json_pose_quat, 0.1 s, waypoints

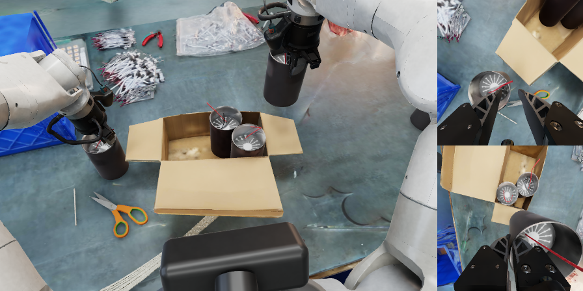R 522 -234 368, 5 -5 -100, 98 19 4, 2. L 520 258 194, 12 -13 -98, -74 -67 0, 32. Camera -4 21 849, 57 -8 -82, -14 -99 0
{"right": {"position": [0.522, -0.234, 0.368], "rotation": [0.034, 0.638, 0.769, -0.002], "gripper": 0.002}, "left": {"position": [0.520, 0.258, 0.194], "rotation": [0.033, 0.910, -0.404, 0.080], "gripper": 0.032}}

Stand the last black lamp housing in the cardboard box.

{"right": {"position": [0.510, -0.080, 0.342], "rotation": [0.013, 0.445, 0.895, -0.002], "gripper": 0.000}, "left": {"position": [0.520, 0.259, 0.194], "rotation": [0.033, 0.910, -0.404, 0.081]}}
